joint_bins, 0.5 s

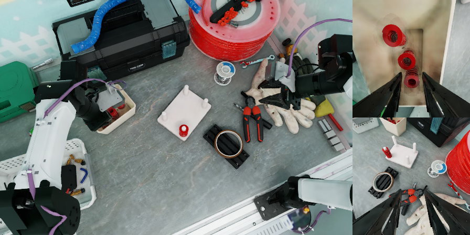R joints -28 85 67 -65 -43 -80, 294 -331 160, 40 56 -73, 81 -58 0, 46. L joints -19 135 121 -71 8 55, 449 131 58, 5 -17 -99, -96 -27 0, 40. Camera 142 11 753, 29 -13 -95, -39 -92 0

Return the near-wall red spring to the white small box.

128 128 128 128 128 128 125 108 99 122 130 129 87 110
